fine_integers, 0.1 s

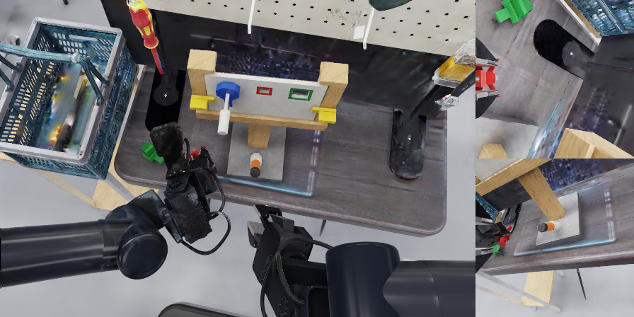R 354 34 219, 57 39 -73, -82 15 -56, 25. L 477 187 94, 67 18 -72, 44 -88 18, 26. Camera 231 46 857, 32 7 -94, 21 -98 0
35449,3445,21930,-16660,17136,-1674,2516,47712,18721,9375,-28062,-7643,-11832,2586

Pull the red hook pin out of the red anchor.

35447,3452,21921,-16657,17139,-1674,2474,45780,17374,10807,-29107,-9438,-10735,1328
